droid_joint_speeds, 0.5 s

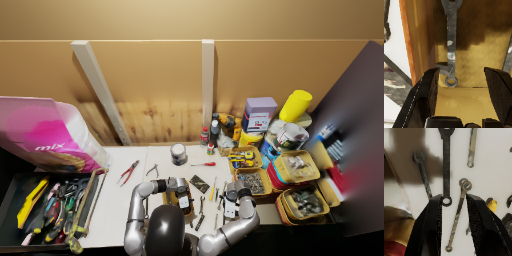R joints -106 -80 119 19 -20 -74 37, 204 -263 119, -18 2 -98, 17 99 -1, 22. L joints -105 25 -104 13 -10 -6 -64, 263 -15 84, 0 -3 -100, -27 96 -3, 44. Camera -50 -61 1051, 66 0 -75, 3 -100 2

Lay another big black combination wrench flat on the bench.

[0.00, 0.00, 0.00, 0.00, 0.00, 0.00, 0.00, 0.74, 0.10, -0.07, -0.05, 0.08, 0.07, -0.01, 0.08, 0.46]
